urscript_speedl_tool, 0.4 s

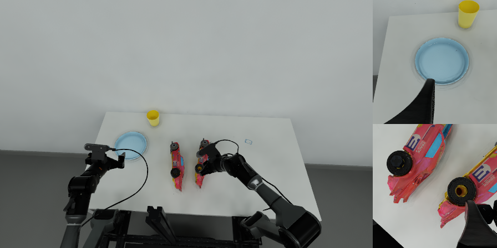R 86 831 359, -33 86 38, 81 5 59, 20. L -317 753 371, 5 62 78, 100 4 -9, 90. Camera 1023, -1 82 57, 100 1 0

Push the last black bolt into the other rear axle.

speedl(in_tool([0.000, 0.000, 0.000, 0.00, 0.00, 0.00]), a=5) # right
rq_move(234) # right
speedl(in_tool([-0.005, -0.027, -0.006, 0.05, -0.03, -0.06]), a=5) # left
rq_move(25) # left
